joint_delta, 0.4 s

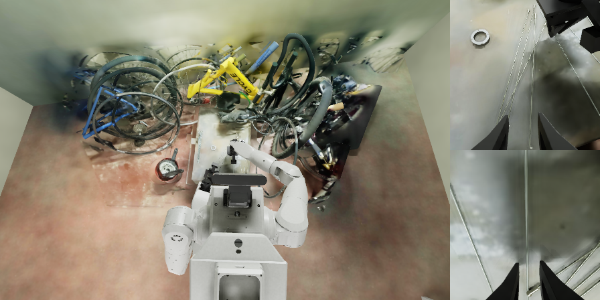R joints -40 -22 79 70 59 34 62, 509 -17 19, 0 0 -100, -1 100 0, 18. L joints -34 9 -12 -117 -4 37 6, 354 112 128, 66 -25 -71, -35 -94 0, 27. Camera 32 43 1557, 31 0 -95, 2 -100 0

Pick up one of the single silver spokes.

R501507502479508497479501 L498497499500499500496499
